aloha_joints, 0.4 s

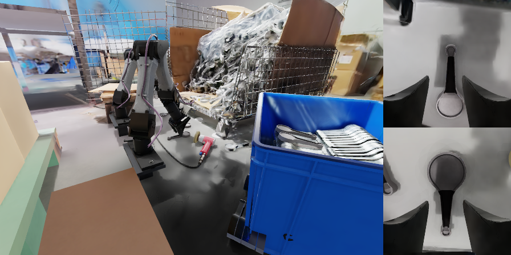R joints 47 112 50 -7 19 42, 265 13 34, 47 2 -88, 3 -100 -1, 52. L joints 31 121 66 -2 13 22, 396 433 54, 57 8 -82, 10 -99 -3, 50. Camera -128 -780 438, 47 79 -39, 86 -51 0
[0.547, 2.108, 1.147, -0.035, 0.231, 0.389, 0.58, 0.817, 1.963, 0.880, -0.118, 0.339, 0.729, 0.59]

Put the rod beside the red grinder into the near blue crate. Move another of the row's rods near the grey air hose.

[0.545, 2.189, 1.148, -0.037, 0.223, 0.381, 0.59, 0.815, 2.029, 0.916, -0.131, 0.338, 0.747, 0.61]
